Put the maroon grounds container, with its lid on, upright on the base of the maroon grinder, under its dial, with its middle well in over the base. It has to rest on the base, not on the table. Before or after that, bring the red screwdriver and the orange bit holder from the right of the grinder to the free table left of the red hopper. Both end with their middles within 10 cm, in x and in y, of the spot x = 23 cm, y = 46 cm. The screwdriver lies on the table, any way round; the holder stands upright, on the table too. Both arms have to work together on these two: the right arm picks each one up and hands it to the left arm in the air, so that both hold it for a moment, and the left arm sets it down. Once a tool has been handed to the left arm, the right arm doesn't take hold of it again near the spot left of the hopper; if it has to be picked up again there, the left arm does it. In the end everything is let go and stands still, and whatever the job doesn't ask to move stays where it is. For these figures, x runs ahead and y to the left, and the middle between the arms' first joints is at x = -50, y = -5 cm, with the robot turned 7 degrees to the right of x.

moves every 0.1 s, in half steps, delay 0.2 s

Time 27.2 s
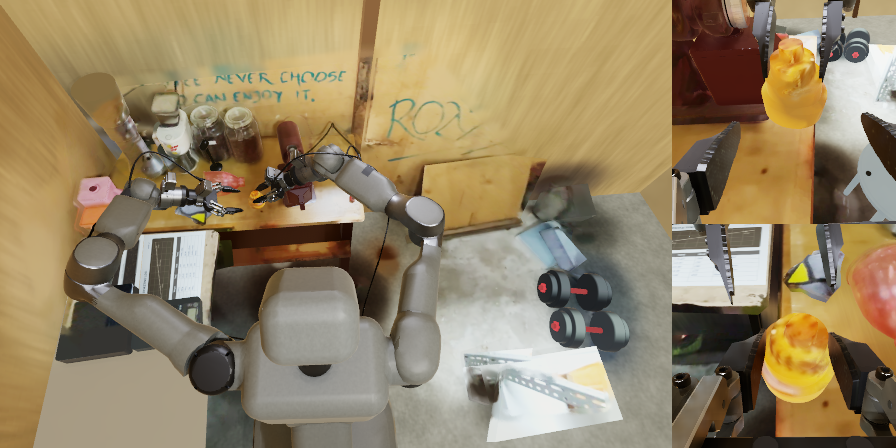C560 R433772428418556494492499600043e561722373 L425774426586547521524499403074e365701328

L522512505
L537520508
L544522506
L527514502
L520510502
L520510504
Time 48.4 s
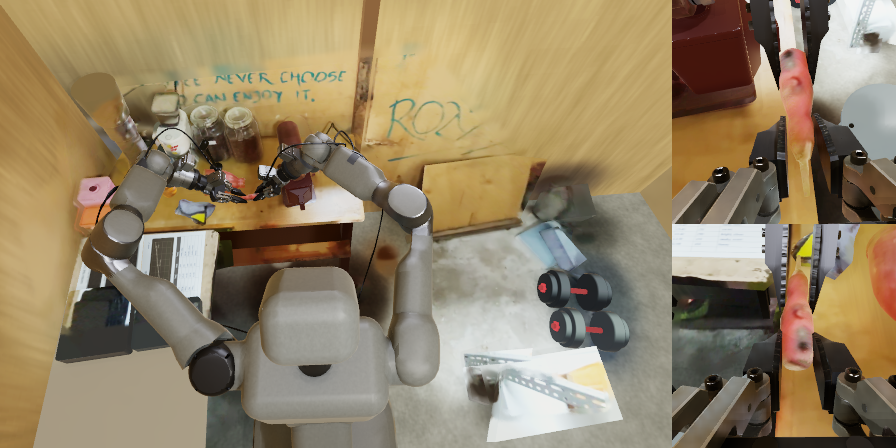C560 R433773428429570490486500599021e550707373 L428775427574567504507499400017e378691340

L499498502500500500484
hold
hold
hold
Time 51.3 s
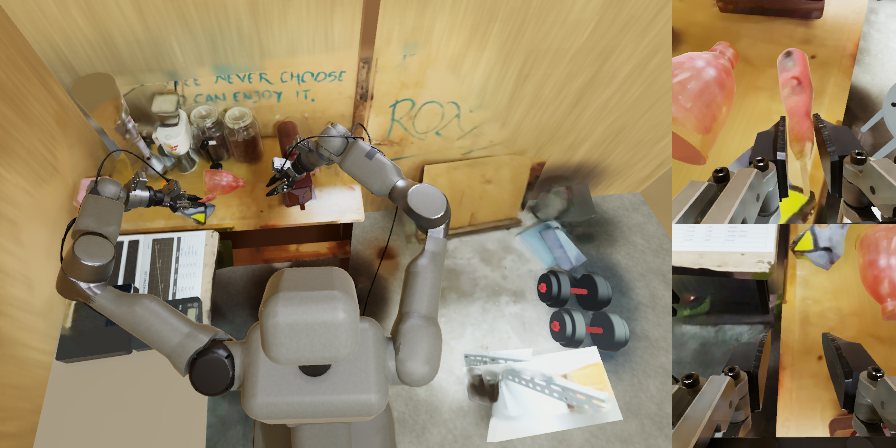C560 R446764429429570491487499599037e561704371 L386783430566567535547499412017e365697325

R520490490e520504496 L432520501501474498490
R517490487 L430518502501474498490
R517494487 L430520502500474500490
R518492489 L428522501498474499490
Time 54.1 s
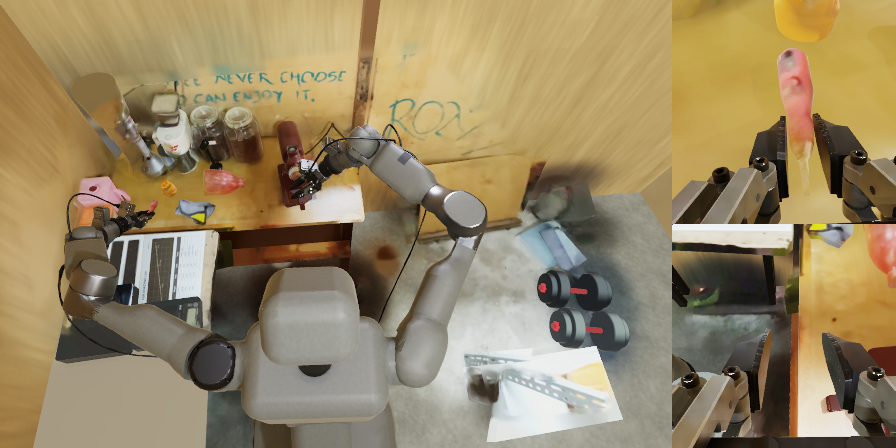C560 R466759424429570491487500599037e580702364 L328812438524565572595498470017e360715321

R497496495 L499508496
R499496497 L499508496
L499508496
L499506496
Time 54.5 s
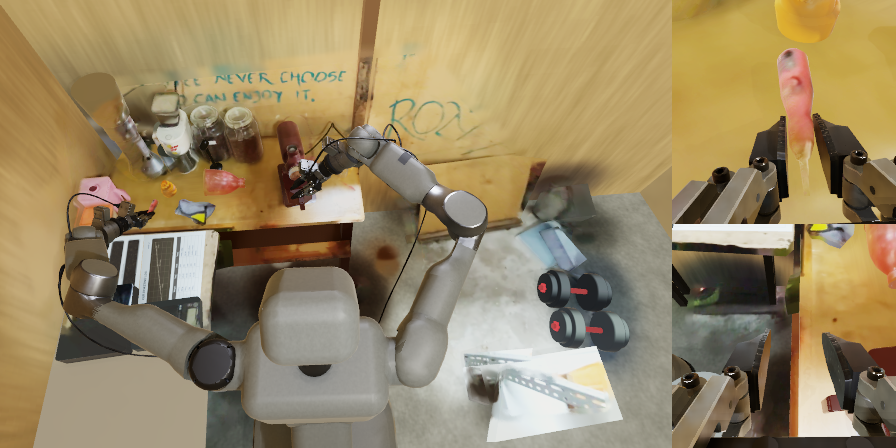C560 R466759423429570491487500599037e580701364 L328812438524565572595498470017e360715322

L499506496
L499506496
L499506496497500501526
L499506496497500501526
L499506496498500499522
L499506496498500499508
L497506497
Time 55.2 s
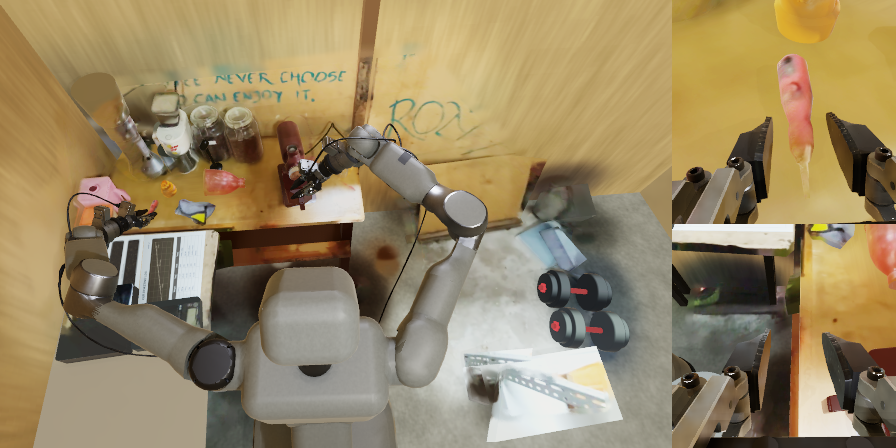C560 R466759423429570491487499599037e580701364 L329812438524565572595498470039e360715322

L497506497
L497506495
L497504495
L492480479
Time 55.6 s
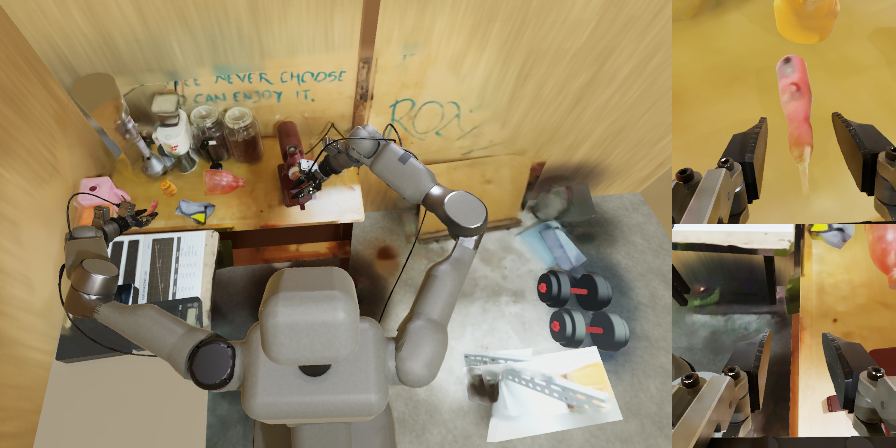C560 R466759423429570491487499599037e580701364 L329812439524565572595498470041e359714320

L488454460
L482424452
L486404460
L490406465507500498500
L492414468507500498500
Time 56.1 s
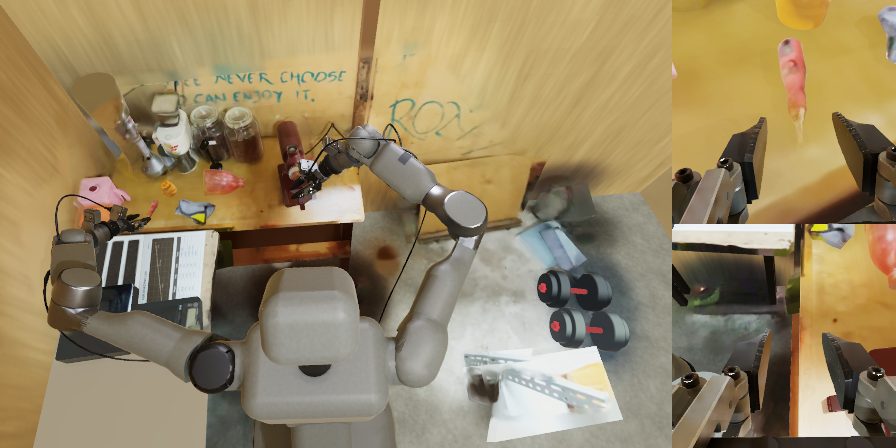C560 R466759423429570491487499599037e580701364 L325803427523568569595498470042e356709310

L500442487
L503466505505500497500
L506486508
L500490506
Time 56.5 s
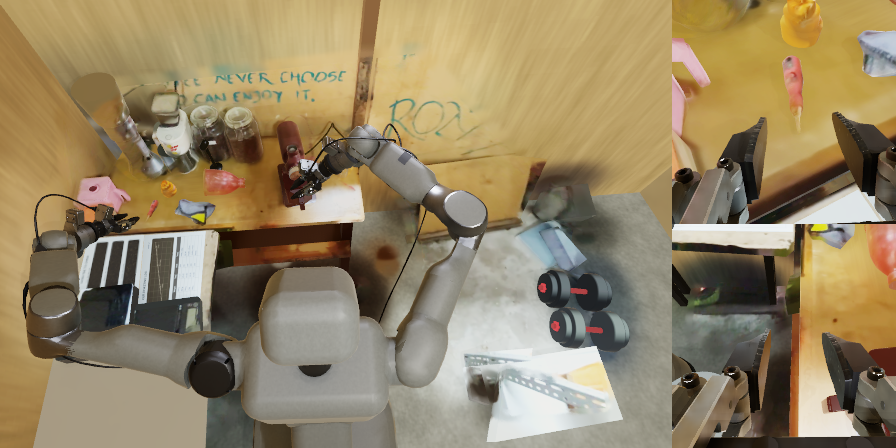C560 R466759423429570491487499599037e580701364 L324794423524567570595498470042e353706299

L500488506
L500488506
L500490506
L499494502
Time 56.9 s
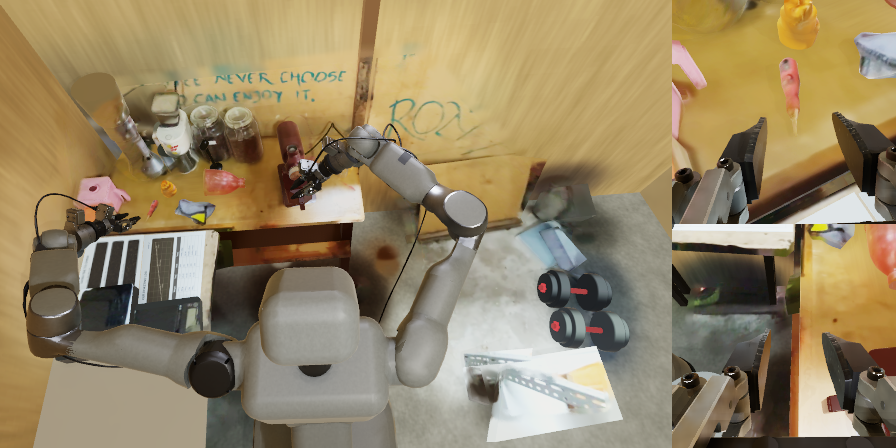C560 R466759423429570491487499599037e580701364 L324793423524567570595498470042e353706299

L499496502
hold
hold
hold
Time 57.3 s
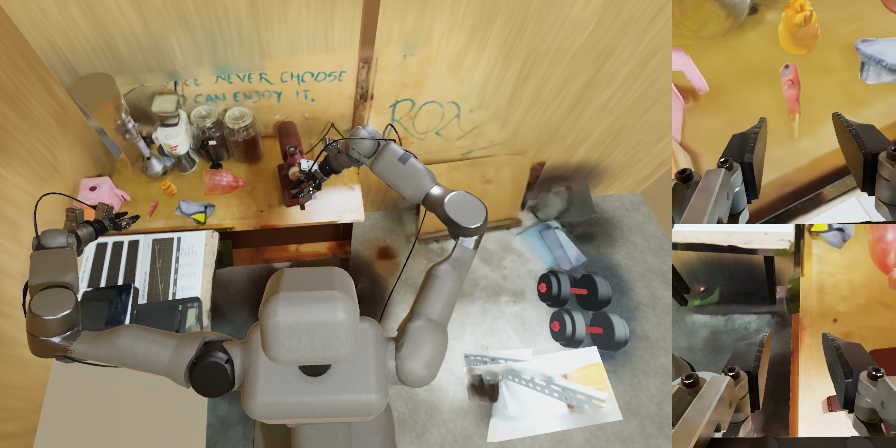C560 R466759423429570491487499599037e580701364 L324792423524567571595498470042e353706299

hold
hold
hold
hold
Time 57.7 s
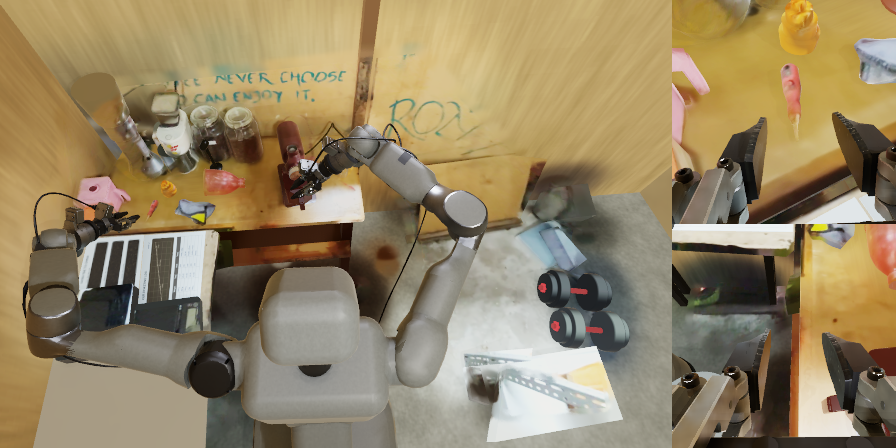C560 R466759423429570491487499599037e580701364 L324792423524567571595498470042e353706299

hold
hold
hold
hold
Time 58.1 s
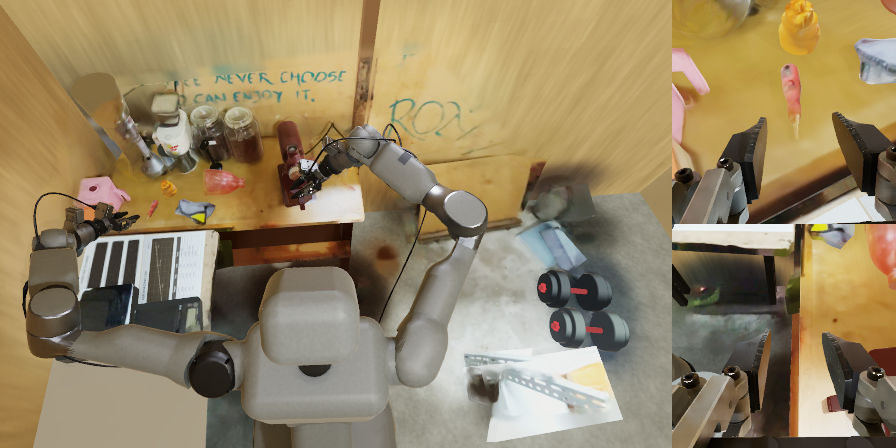C560 R466759423429570491487499599037e580701364 L324792423524567571595498470042e353706299

hold
hold
hold
hold
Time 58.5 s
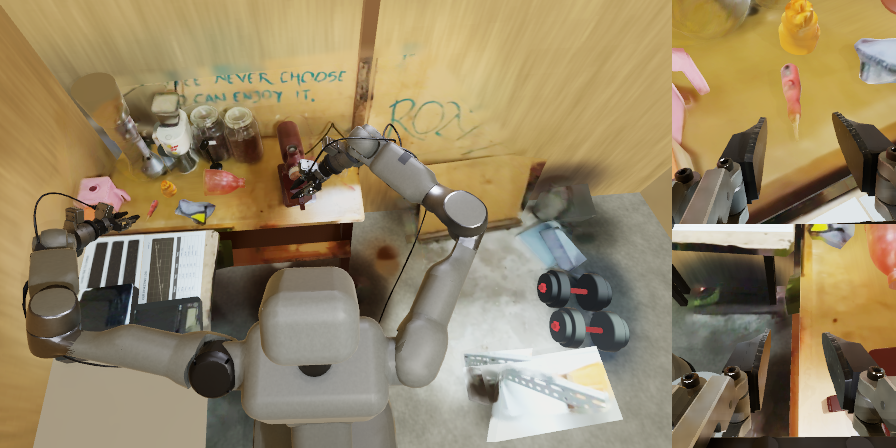C560 R466759423429570491487499599037e580701364 L324792423524567571595498470042e353706299

done
